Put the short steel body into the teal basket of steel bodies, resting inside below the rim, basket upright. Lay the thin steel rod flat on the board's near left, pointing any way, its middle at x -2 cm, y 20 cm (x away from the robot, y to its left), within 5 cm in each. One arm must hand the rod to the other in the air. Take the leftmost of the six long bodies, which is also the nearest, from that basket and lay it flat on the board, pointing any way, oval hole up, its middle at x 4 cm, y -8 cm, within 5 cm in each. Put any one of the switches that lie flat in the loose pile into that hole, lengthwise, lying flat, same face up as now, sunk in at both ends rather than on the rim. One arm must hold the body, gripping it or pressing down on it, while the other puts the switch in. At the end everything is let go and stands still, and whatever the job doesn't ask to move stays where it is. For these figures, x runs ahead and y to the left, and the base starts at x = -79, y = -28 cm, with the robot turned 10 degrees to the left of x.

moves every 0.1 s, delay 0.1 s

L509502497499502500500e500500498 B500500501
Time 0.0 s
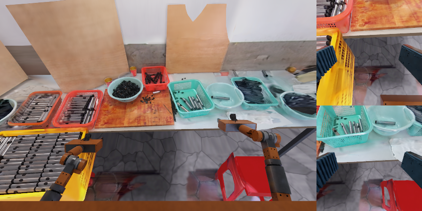C547 R604684392502564577600499498089e606651258 L403703373498569572600503501089e399654240 E500547

R500496502 L534509486497507501500e500500493
R500496502 L565513472496513502500e500501487
R500497502 L590517456494518501500e500501482
R500498502 L603516442494521501500e501500479
R501498501 L606511431495522500500e502500477
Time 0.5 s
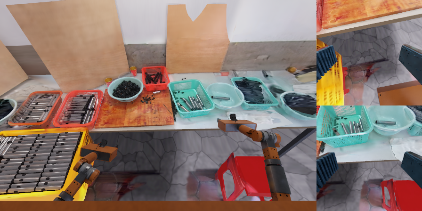C547 R604684392502564577600499498089e606651258 L433706360511572568598505479089e400654236 E500547

L601506424495521499500e503499477
L586501426495518498500e503499479
L565497438496514498500e502499483
L538498459498509498500e500499489
L515501481499504499500e499499494
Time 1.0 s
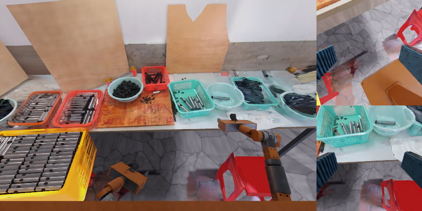C547 R605684392502564577600499497089e606651258 L477706327533576557586501449089e401654226 E500547

L502504493
L500503496
L500503496
L500503496
L500503496
L500502498
L500502499
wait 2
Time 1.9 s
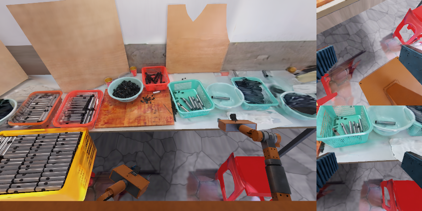C547 R605684392502564577600499497089e606651258 L479706325534576556585500447089e401654225 E500547

hold
R486505491496498499495 L500500500500500500487
R472510483493496497495 L500500500500499500487
R460512477491494496492 L500500500500500500483
R454515472489494496494 L500500499500500500487
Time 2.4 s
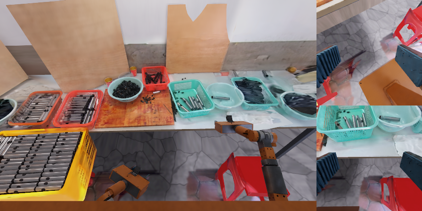C547 R595687386501571570600495503082e601652257 L479706324534576555585500448072e401654225 E500547

R451515471488493496492 L500500500500500500482
R450516470488493496494 L500500500500500500487
R450516470488493496492 L500500500500500500483
R450516470488493496494 L500499500500500500487
R450515470488493496492 L500500500500500500484
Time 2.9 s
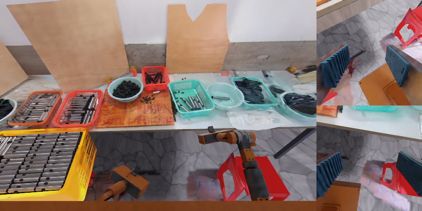C547 R572696370500584554598490516073e590652257 L479706324534576555585500447048e401654225 E500547

R449516470488493496494 L500500500500500500489
R449516470488492496492 L500500500500500500494
R449516470487492496494
R450516470487493495492
R450515470488493495494
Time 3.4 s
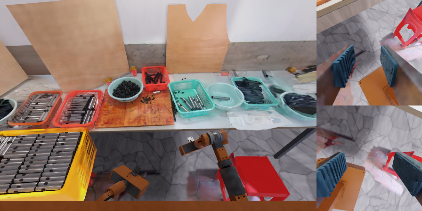C547 R546705354502595532594488532062e575650259 L479706324534576555585500447035e401654225 E500547

R449516469488493496492
R449516469488493496494
R453514472488493496493
R456513474489494496495
R467510480492495497500
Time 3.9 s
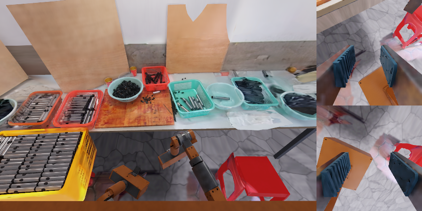C547 R521713338507599511588489546052e559645264 L479706324534576555585500447035e401654225 E500547

R476506486495496498500
R489503494497499499500
R496500498
hold
hold
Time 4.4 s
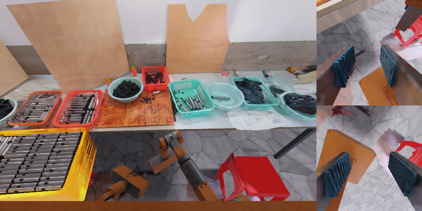C547 R512716333509600504586490551051e552641268 L479706324534576555585500447035e401654225 E500547

hold
B505500500
B510500500
B515500500
B518500500
B519499500
B519499500
B519499500
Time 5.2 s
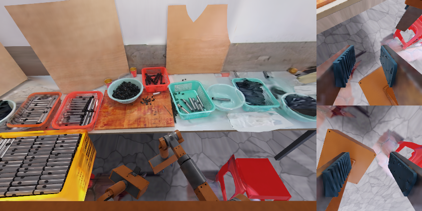C547 R513715334509600504585490551051e554640268 L480705324534576556585500448035e402653225 E500547

B519499500
B519499500
B519499500
B519499500
B518499500
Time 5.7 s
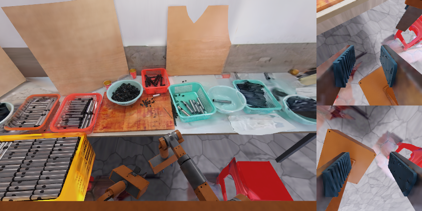C547 R510714331509600504586490551051e551640265 L477705322534576556585500448035e399653223 E500547

B518499500
B518499500
B519498500
B519498500
B519498500
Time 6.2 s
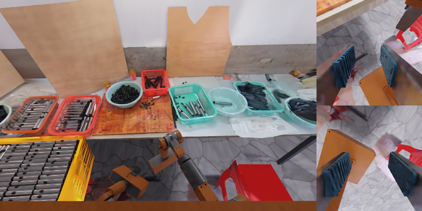C547 R510713329509600504585490552051e551639264 L477704320533576556586500448035e400652220 E500547

B519499500
B519499500
B519499500
B519499500
B519499500
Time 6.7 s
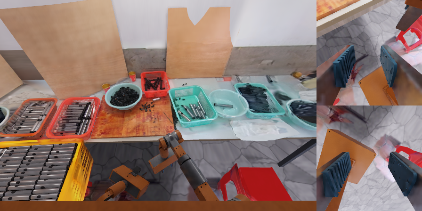C546 R513710335509600504585490552051e554636269 L480701325533576556586500449035e404649224 E500547

B519499500
B519499500
B519499500
B519498500
B519498500
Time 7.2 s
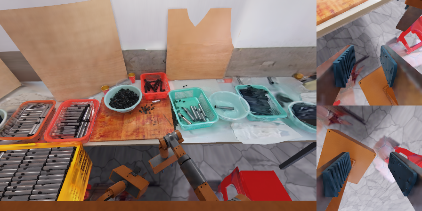C547 R510716329509600504585490552051e551641264 L477707320533576556586500449035e401654219 E500547

B519498500
B519499500
B519499500
B519499500
B519499500
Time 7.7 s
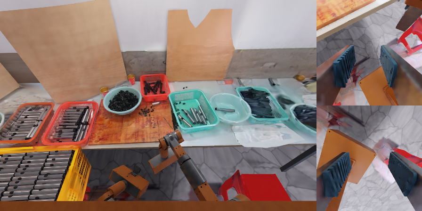C547 R509717330509600504586490551051e549643264 L476708321534576555585500448035e398656221 E500547

B519499500
B519499500
B519499500
B519499500
B519499500
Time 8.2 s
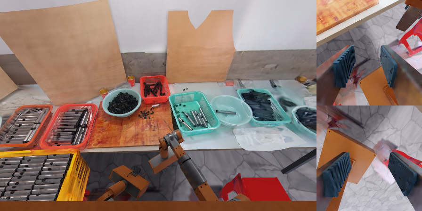C547 R508715334509600504585490551051e548640268 L475706324534576556585500448035e397653225 E500547

B519498500
B519498500
B519498500
B519499500
B519499500
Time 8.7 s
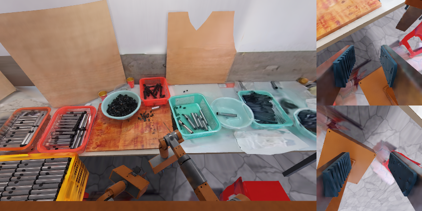C547 R510716332509600504586490551051e550642266 L477707323534576555585500448035e399655223 E500547

B519499500
B519499500
B518499500
B518499500
B518499500
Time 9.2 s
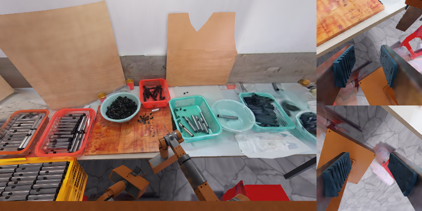C547 R510714332509600504585490551051e551639267 L477705323534576556585500448035e400652223 E500547

B519499500
B519498500
B519498501
B519498500
B519499500
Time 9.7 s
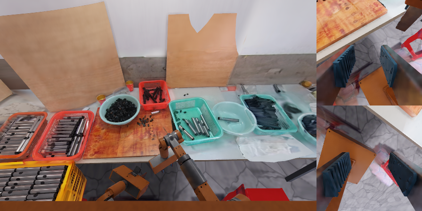C547 R508716333509600504585490552051e549642267 L475707324533576556586500448035e398654223 E500547

B519499500
B519499500
B519499500
B519499500
B519499500
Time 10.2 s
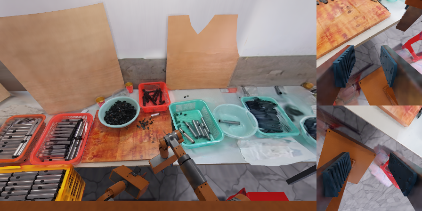C546 R505713333509600504586490551051e545639267 L472704324534576556585500448035e394652224 E500547

B519499500
B519499500
B519499500
B519498500
B519498500
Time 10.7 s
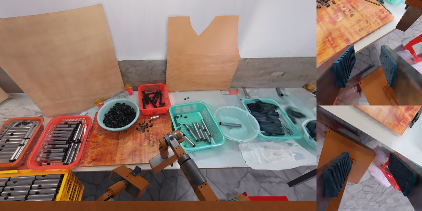C547 R515712335509600504585490551051e555638269 L481703326534576556585500448035e404651226 E500547

B519498500
B519499500
B519499500
B519499500
B519499500
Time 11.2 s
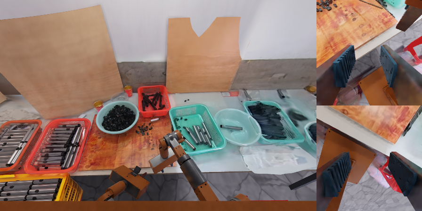C547 R511715333509600504585490552051e553640268 L478706324533576556586500449035e402653223 E500547

B519499500
B519499500
B519499500
B519499500
B519498500
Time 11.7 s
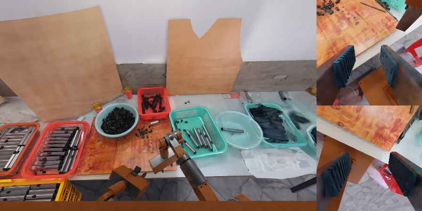C546 R511714334509600504586490550051e551640268 L477705325534576555585500447035e399653226 E500547

B519498500
B519498500
B519499500
B519499500
B519499500
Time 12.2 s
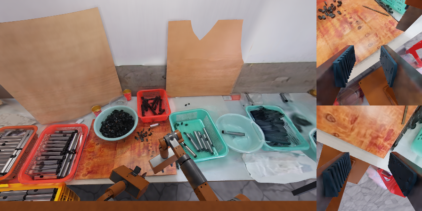C547 R508715331509600504585490551051e549641266 L475706322534576556586500448035e398654222 E500547

B518499500
B518499500
B518499500
B519499500
B519499500
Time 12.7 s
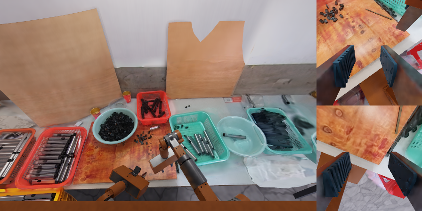C546 R510714333509600504586490551051e550639267 L476705324534576555585500448035e398652225 E500547

B519498500
B519498500
B519498500
B519499500
B519499500
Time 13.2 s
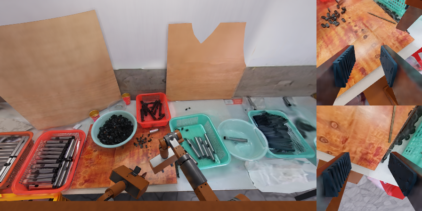C546 R508715332509600504586490551051e548641266 L475706323534576555585500448035e397654223 E500547

B519499500
B519499500
B519499500
B519499500
B519499500
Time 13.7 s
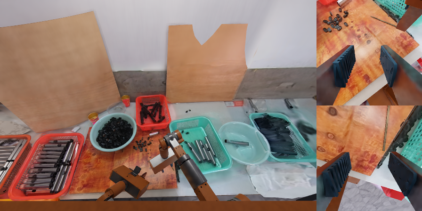C547 R512715336509600504585490551051e552640271 L479706327533576556586500448035e401653227 E500547

B519499500
B519498500
B519498500
B519498500
B519499500
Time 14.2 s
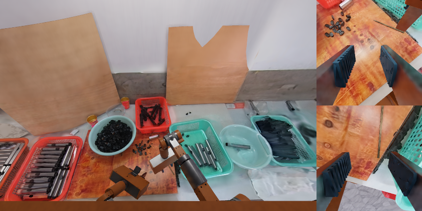C546 R510712336509600504586490551051e550638270 L477703327534576555585500448035e399651228 E500547

B519499500
B519499500
B519499500
B519499500
B519499500
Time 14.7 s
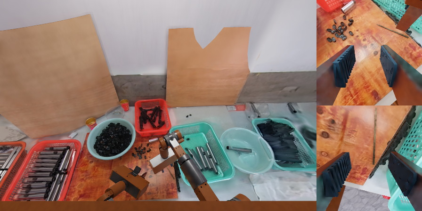C547 R513713331509600504585490551051e554638266 L480704322534576556585500448035e403651222 E500547

B519499500
B519499500
B519498500
B514499500
B509499500
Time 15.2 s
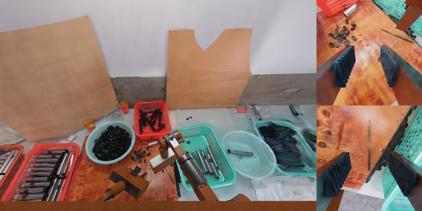C547 R510718331509600504586490549051e549643264 L477709322535576555584500446035e397656223 E500547

hold
hold
hold
hold
R503514498501500500479
R506528495501500501479
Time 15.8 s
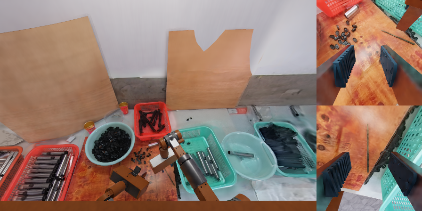C547 R510719331509599506586490549043e550644263 L477709322535576555584500446035e397656223 E500547

R509535493500501500480
R509537493499502500489
R506530494499501500494
R504522496
R501513499
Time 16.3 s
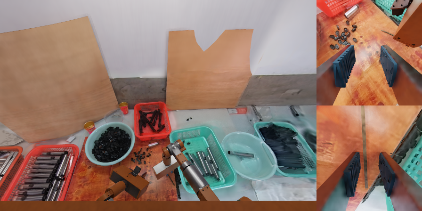C547 R514736328509600505587490548024e552645262 L477709322535576555584500446035e397656223 E500547

R501508500
R500504500500500500476
R502503500500500500476
R500499499500500500486
hold
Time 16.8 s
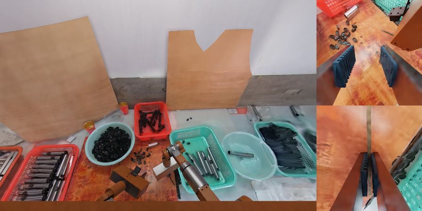C547 R513737328508600505587491548004e552645263 L477709322535576555584500446035e397656223 E500547

hold
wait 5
R500491500500501500496
R498483500500503500496
R491479502500509501496
R486478503500513502496
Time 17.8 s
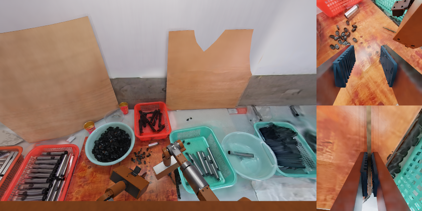C547 R513733327509600504589490544004e551645262 L477709322535576555584500446035e397656223 E500547

R478480505500520503496
R474483507500526503496
R470484506500527503496
R470484506500528503496
R470484506500529504496
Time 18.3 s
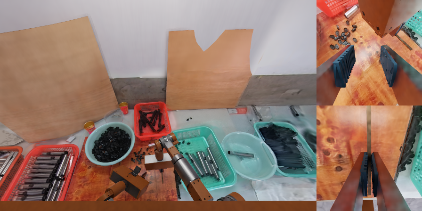C547 R502724329506600500600494502004e542639266 L477709322535576555584500446035e397656223 E500547

R470484507500529504496
R472486505500526503496
R474487505500523503496
R481490504500517502496e496491511
R486492503500512501496e499494510
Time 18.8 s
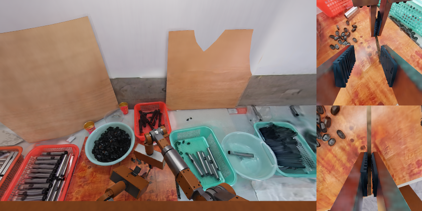C547 R488717332500600499589500455004e535631271 L477709322535576555584500446035e397656223 E500547

R495496503501506500496
R498499501
hold
hold
hold
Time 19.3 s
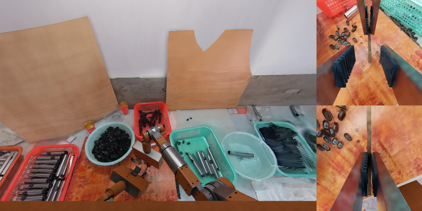C547 R486716334500600500585500448004e534629274 L477709322535576555584500446035e398656223 E500547

L502504503500500500494
L504509507500500500494
L506510508500499500494
L506510508
L505508507
L503507505
